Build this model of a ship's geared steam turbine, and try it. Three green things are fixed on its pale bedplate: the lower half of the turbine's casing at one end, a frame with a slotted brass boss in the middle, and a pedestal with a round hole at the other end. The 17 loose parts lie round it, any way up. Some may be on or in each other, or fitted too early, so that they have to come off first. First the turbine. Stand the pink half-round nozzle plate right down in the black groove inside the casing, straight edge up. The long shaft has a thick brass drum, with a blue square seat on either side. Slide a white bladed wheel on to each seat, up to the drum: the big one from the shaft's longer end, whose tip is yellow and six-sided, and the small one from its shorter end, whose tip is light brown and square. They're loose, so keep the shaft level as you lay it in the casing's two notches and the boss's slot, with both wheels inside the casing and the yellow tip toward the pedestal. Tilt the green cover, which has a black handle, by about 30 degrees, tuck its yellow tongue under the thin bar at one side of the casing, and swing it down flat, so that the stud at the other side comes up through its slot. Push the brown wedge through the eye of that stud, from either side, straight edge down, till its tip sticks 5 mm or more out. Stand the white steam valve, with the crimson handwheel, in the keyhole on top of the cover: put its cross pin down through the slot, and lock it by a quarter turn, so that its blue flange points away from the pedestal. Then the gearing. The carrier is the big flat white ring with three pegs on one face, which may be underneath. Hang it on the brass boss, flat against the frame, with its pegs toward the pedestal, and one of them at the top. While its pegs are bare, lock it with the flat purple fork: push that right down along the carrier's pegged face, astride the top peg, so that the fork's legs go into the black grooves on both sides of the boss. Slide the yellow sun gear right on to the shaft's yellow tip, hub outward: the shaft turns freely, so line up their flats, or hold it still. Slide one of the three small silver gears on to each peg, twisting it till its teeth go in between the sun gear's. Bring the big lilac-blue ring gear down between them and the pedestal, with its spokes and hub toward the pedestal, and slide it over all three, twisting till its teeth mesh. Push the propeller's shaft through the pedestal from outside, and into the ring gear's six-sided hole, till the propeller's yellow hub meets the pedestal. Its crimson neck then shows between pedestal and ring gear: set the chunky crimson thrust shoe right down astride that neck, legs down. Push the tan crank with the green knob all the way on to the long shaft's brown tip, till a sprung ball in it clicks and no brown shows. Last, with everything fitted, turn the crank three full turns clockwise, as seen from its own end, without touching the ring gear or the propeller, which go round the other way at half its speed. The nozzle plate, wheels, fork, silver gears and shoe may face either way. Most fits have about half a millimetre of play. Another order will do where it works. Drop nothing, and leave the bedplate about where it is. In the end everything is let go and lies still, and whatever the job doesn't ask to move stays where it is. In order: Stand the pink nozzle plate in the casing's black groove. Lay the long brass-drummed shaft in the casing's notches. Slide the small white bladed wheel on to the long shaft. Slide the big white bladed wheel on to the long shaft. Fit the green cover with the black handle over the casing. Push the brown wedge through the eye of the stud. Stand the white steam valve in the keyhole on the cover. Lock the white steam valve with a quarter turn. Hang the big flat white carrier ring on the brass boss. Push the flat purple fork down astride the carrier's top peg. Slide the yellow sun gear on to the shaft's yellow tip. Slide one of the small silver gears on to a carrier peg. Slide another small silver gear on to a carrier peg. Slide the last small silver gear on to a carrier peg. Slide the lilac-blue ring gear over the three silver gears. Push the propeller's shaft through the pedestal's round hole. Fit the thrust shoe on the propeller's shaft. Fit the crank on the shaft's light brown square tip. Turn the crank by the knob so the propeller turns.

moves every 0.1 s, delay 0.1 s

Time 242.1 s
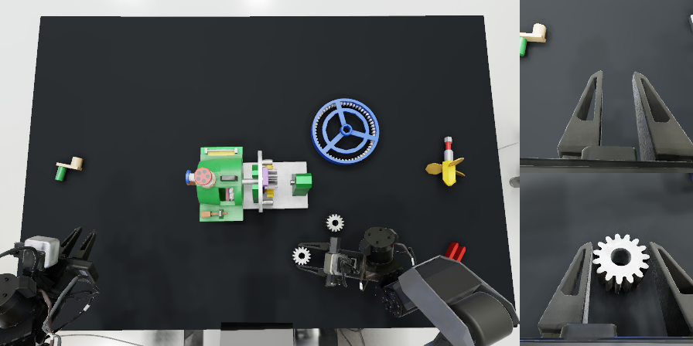C582 R522703232407535513516504599042 L416667247513561578599500484021

R499475507491512507490
R500480506490512507490
R500484508490513507490
R499486509489513507490
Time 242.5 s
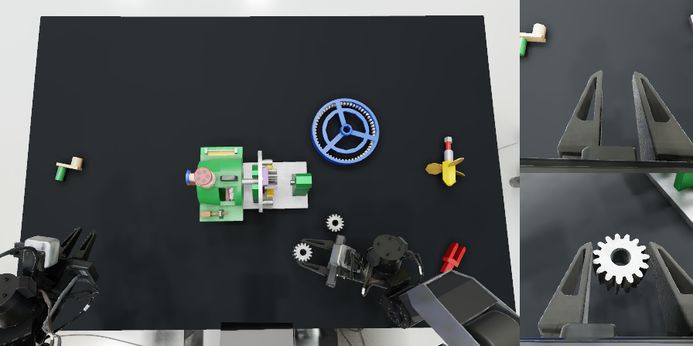C582 R522695235408530525532522592042 L416667247513561578599500484021

R499488509489512508490
R499488509490512508490
R499490510489512507490
R498492509489512507490
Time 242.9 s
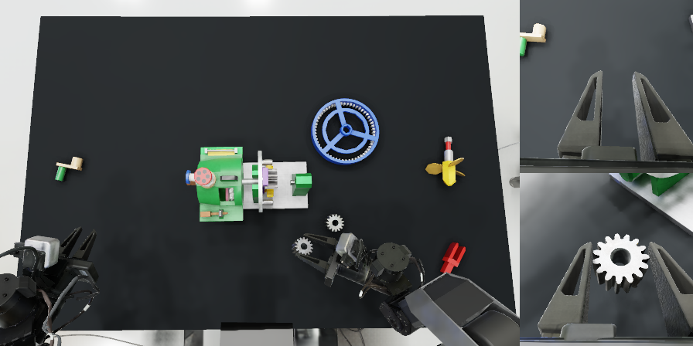C582 R522692239412528537546541579042 L416667247513561578599500484021

R499491510489513507490
R498490511489513508490
R498491511489512508490
R498490512490512508490
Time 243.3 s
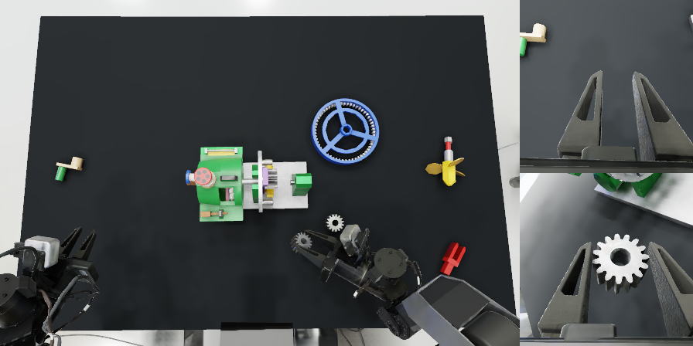C582 R522691242417530548555559558042 L416667247513561578599500484021

R499491512490513507490
R498492512490513507490
R497492511490512508490
R497492512490512508490
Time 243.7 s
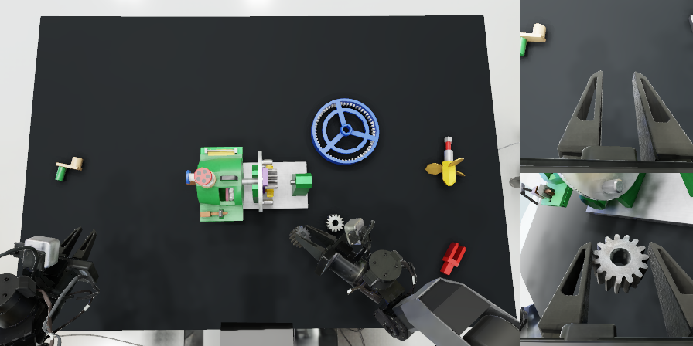C582 R522691247425533558559573535042 L416667247513561578599500484021

R498492512489512508490
R498492513489513508490
R498492513490513508490
R497493513490513508490
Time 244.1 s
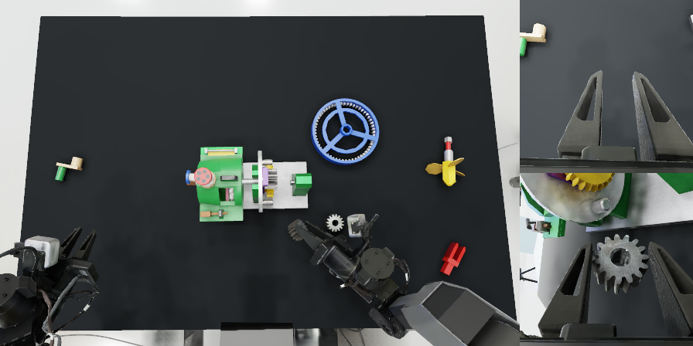C582 R522691251434538565557582510042 L416667247513561578599500484021

R497494512489513508490
R497494512489513508490
R497493513490513508490
R496494513490513508490
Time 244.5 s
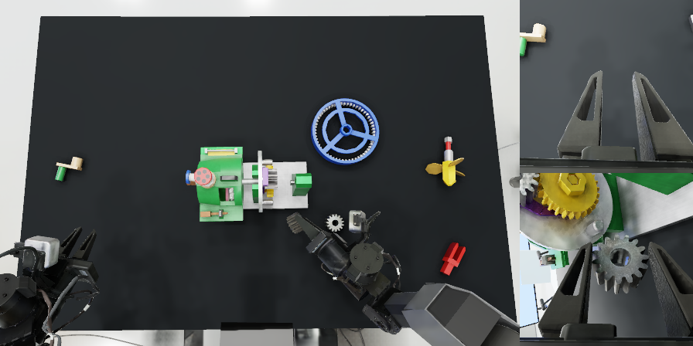C582 R522692254443545569549586483042 L416667247513561578599500484021

R496495513489513508490
R496496512489512508490
R496496513489513507490
R496497513489513507490
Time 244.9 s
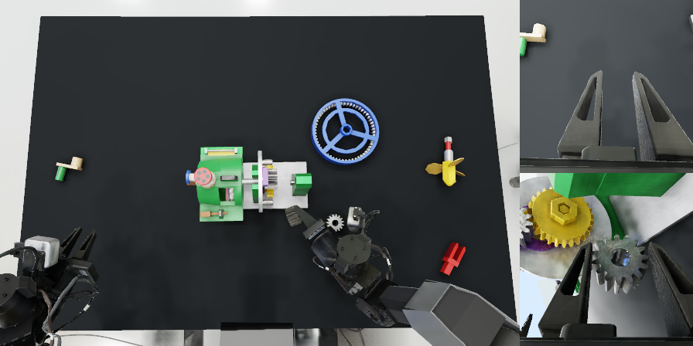C582 R521693257451553569537585462042 L416667247513561578599500484021

R494498512489513508490
R494500511489513508490
R493503510489513507490
R493504509489512507490
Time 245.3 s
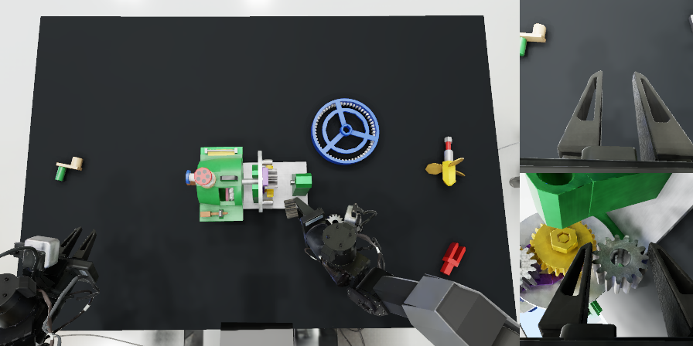C582 R520695261460562568518577439042 L416667247513561578599500484021

R494501507494507504490
R495500505496505503490
R494500504496506504490
R493502504495506504490
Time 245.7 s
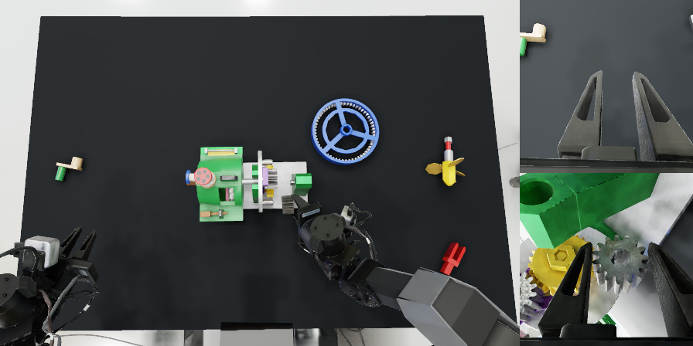C582 R519697263464567565508571430042 L416667247513561578599500484021

R494501504497504503490
R494498504
R492496503
R493496502
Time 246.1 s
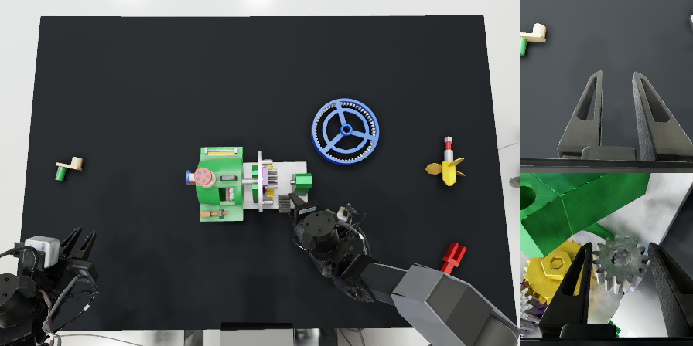C582 R517699263466570563503568426042 L416667247513561578599500484021

R495496502
R498496503
R498495503
R499495503
R499496503
R499496502
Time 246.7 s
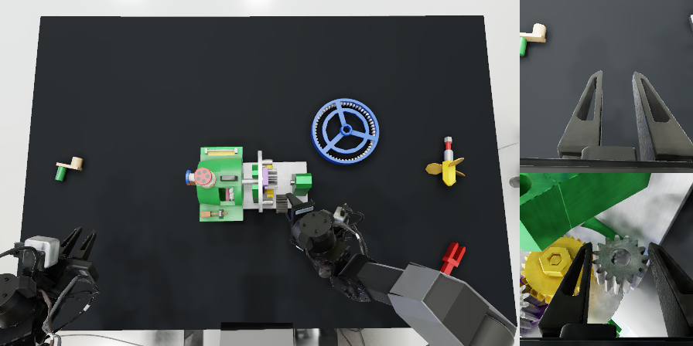C582 R515699263466570563503568426042 L416667247513561578599500484021

R499497502
R500497502
R500498501
hold
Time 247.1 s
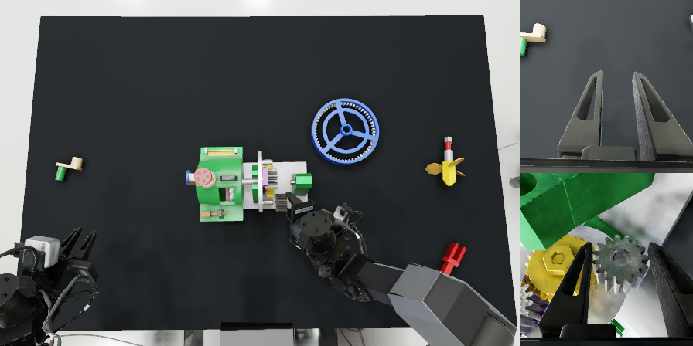C582 R515698263466569564502568427042 L416667247513561578599500484021

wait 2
R500500500
R499499501501500500490
R498499501
R497500500
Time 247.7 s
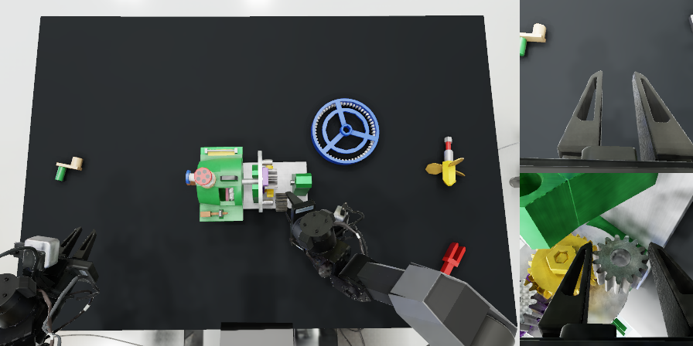C582 R515697264466569564501569427042 L416667247513561578599500484021

R497501499
R497502499
R497503499
R497503500
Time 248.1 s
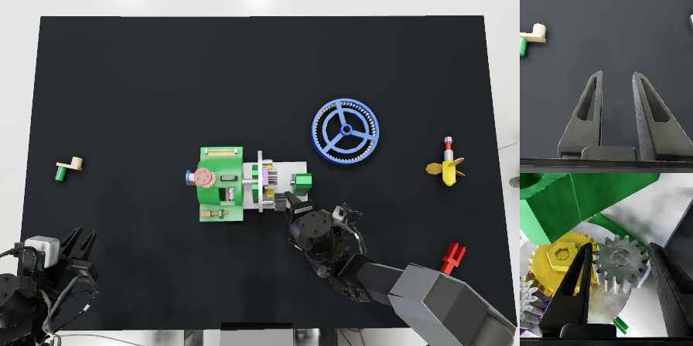C582 R514697264465568564501569428042 L416667247513561578599500484021

R498502499503500500490
R498501499506499500490
R499502498501499500490
R500504498494500500490
